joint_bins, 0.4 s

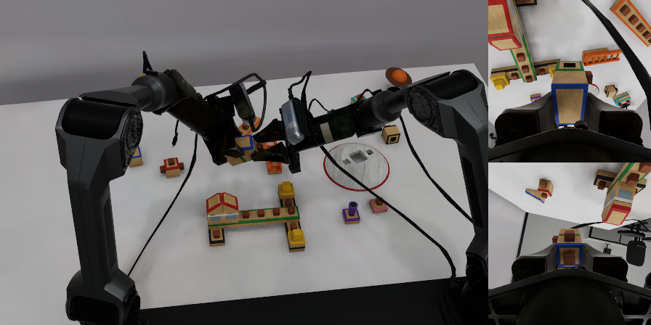R joints 17 129 -70 -83 -60 26, 362 32 163, 9 93 -36, -98 1 -21, 31. L joints -22 108 -69 -40 41 100, 358 73 183, 18 -53 -83, 98 0 22, 31. Camera -489 151 1047, 68 -7 -73, -11 -99 0

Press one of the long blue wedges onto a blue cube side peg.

128 128 127 128 124 128 0 128 129 127 128 129 127 113
